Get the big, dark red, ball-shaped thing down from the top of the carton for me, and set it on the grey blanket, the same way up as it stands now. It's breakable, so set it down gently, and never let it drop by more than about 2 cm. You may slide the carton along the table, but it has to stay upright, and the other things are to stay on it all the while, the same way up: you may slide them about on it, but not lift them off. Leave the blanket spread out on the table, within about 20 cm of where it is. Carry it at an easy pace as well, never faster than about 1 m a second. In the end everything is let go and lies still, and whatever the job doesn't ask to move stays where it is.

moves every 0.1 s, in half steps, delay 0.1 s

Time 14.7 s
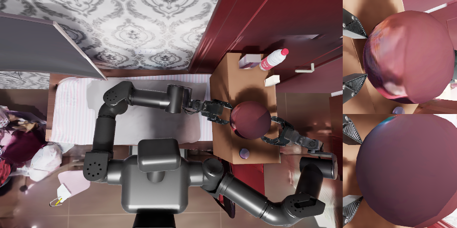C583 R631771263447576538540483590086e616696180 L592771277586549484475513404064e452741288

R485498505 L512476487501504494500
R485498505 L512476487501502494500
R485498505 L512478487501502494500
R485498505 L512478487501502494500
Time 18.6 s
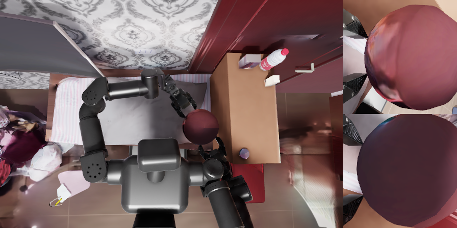C583 R565799246481571568588482544083e574687148 L542797281549572451420515442064e429739288

R474562501503514504500 L512564481503520504500e545542492
R477560505503514504500 L512564481503518504500
R475560509501512504500 L509564484503516504500
R476562511500512502500 L505566487502514502500
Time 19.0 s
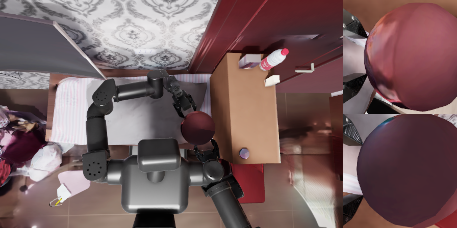C583 R562813243488572569592482534083e582700146 L543811282541576449413514452064e437746287

R476558513502510502500 L505566487502514502500
R475558516502508502500 L499566488502512502500
R475562519502506502500 L498568490505510503500
R474558522502506502500 L496566491505508503500e523542481
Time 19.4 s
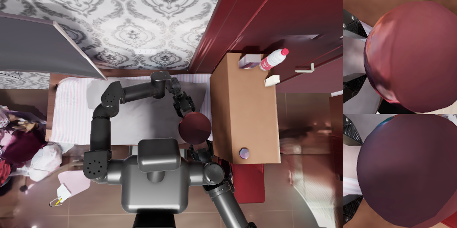C583 R558827243493573568595483528083e584717143 L542825283535579450410514458063e443751285

R474558524502504500500 L492564491502506502500e516544478
R472560524500502500500 L488562490500504500500
R473556528 L486560493502504500500
R472554530502498500500 L483558495502500500500
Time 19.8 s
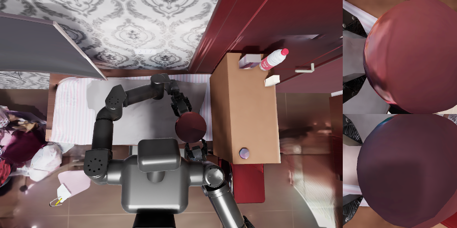C583 R554840245496575566595483526083e583734144 L539838285532582453409514461063e445758282

R470556531500496500500 L477560497502498500500
R470552533 L474558495502498502500
R469548535502494500500 L471556496502496502500
R467548536502492500500 L467554497502494500500e480532482
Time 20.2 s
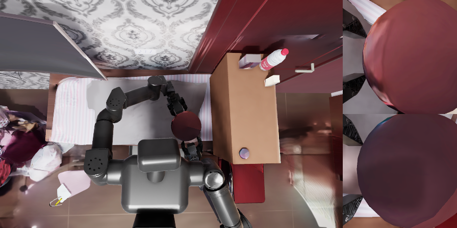C583 R549853247495577564595483528083e581748147 L533851288532585457410514459063e444762280

R465544538502492502500 L465552497502494500500e477532480
R467544538504490499500 L465550497500492498500
R467546540504488499500 L463550498500490500500
R465544540502488502500 L461548498500490500500
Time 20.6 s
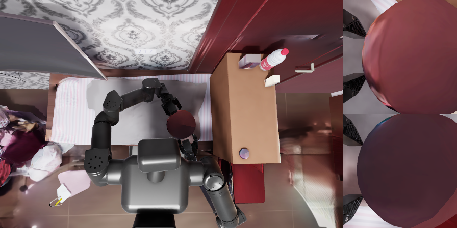C583 R543864251491578562592483534083e580759152 L524862291534586463413514453063e439766277

R465542538502488502500 L460548496500490500500
R464542540504486501500 L458548496500488500500
R464540540504486501500 L458546496500488500500
R464542540504486501500 L460548496500488500500
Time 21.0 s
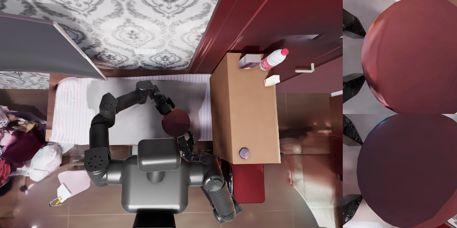C583 R537874255486578561589483543083e579769158 L515872293536588468417514445063e434769275

R462544541504486501500 L461550498502488500500
R463542538505486503500 L462548496500488500500
R476520530505490503500 L480528492498494500500e492520481
R483518526504494501500 L492524489498496498500e501520484
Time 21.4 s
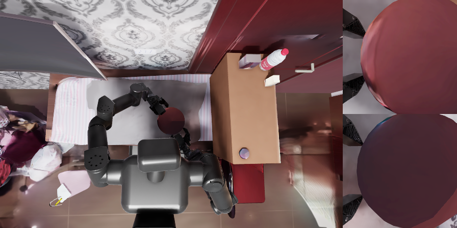C583 R531883260480578559585484550083e578776166 L505882296537589473423514438063e430772272

R487522523504494501500 L498524488497496496500
R485522524504494501500 L495528487500496498500
R488518523504494501500 L499522488
R488512521504496501500 L501518487498500498500
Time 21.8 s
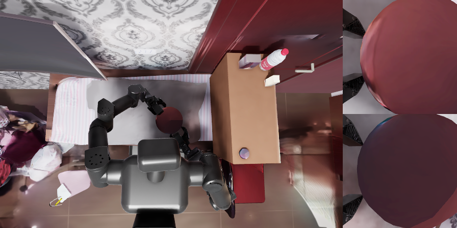C583 R529889262477577559583483554082e577780169 L502887296538589476425514435063e431775269

R490506520 L505510487
R492504518 L509508486
R493506516 L511510485499502496500
R494506518e504510518 L511512485
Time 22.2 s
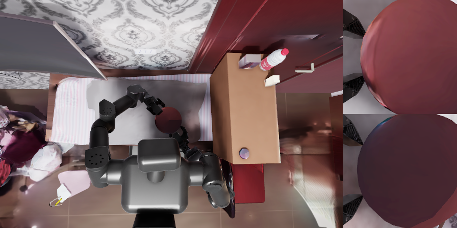C583 R528892262476577559582483555082e576782171 L500890297538589476426514434063e433776268

R495506517504498501500e506510517 L511512485
R495502517 L511510485
R497498515 L515504485
R499498513 L515500483
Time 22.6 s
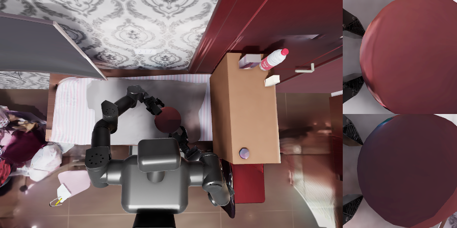C583 R527894263476577559582483555082e576783173 L500893297538589477427514433063e436777268

R499496513 L517496482
R499496513 L517496482
R499496513 L515496483
R499496513 L515496483
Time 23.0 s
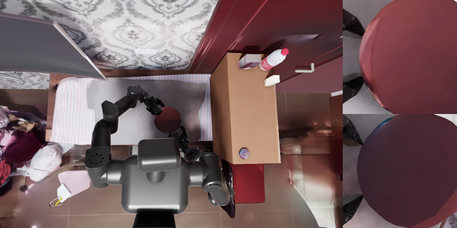C583 R527894263476577559582483555082e576783173 L500893297538590477427514433063e436777268

R498494511 L515496483
R498494511 L515496485
R498494511 L515496485
R498494511 L515496485
R498494511 L515496485
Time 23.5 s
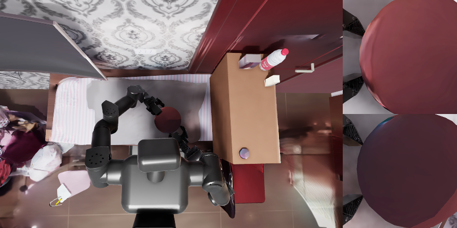C583 R527894263476577559581483555083e576783174 L500893297538590477427514433063e437777268

R498494511 L515496485
R498494511 L515496485
R503502504 L508500490
R507508496 L504504497
R512508489 L500504500
R515506485 L498502502
R523502473 L494496509
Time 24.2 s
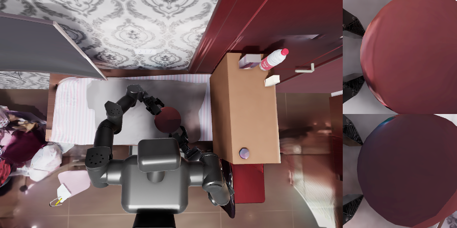C583 R527894263475575561582483555082e576783173 L499893297539589475426514435063e442777267

R528500459 L489490517
R530492447 L482480522e470490511
R530488440 L477474527e450488515
R521492455 L479482525
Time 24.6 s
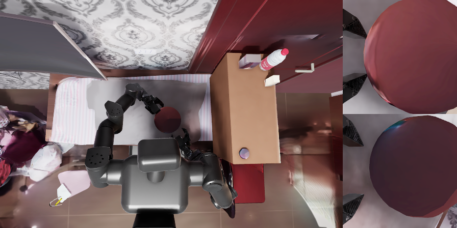C583 R532892258475575562582482555081e579779170 L498891299539588474425514435063e442777268

R523490452 L477478525
R526478448 L475470526
R529480443 L472468530
R522484448 L475472526
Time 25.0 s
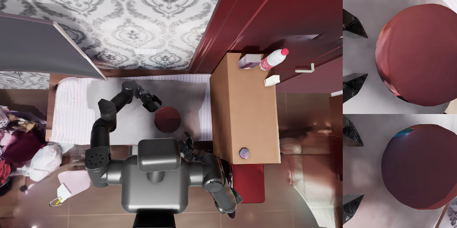C583 R535888251475575562582482555081e583774166 L494886302539588474425514435063e434775270

R513494467 L487484517
R508502478 L492492512
R506504489 L495496507
R506504489 L497498507
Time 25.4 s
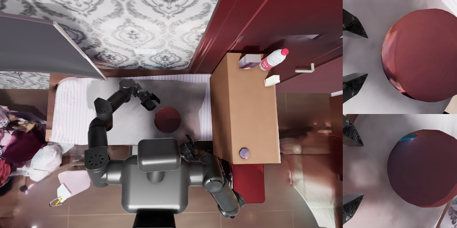C583 R537885247475575561582482555081e585770163 L492884304539588474425514435063e430773271

R506506489 L496498509
R506506489 L496498509
R504504491 L499498506
R503504493
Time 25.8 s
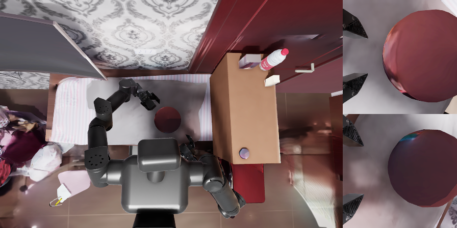C583 R537886246475575561582482555081e586770163 L491884304539589475425514435063e430773271

R501502496
hold
hold
hold
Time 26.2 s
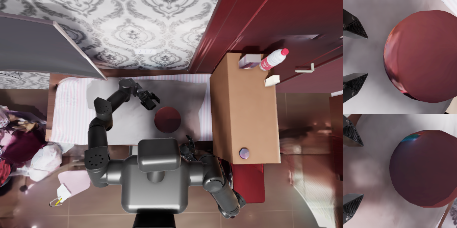C583 R538886246475576561582483555081e586770163 L491884305539589475426514435063e430773271

hold
hold
hold
hold
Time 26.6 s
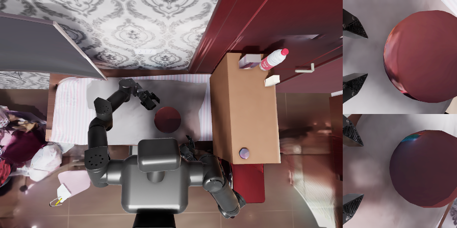C583 R538886246475576561582483555081e586770163 L491884305539589475426514435063e430773271

hold
hold
hold
hold
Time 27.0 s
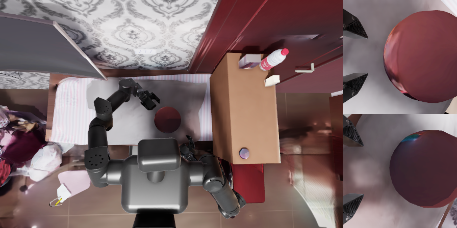C583 R538886246475576560582483555081e586770163 L491884305539589475426514435063e430773271

hold
hold
hold
hold
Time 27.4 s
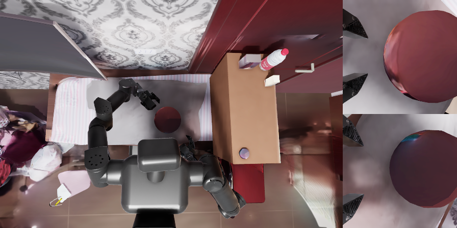C583 R538886246475576560582483555081e586770163 L491884305539589475426514435063e430773271

done
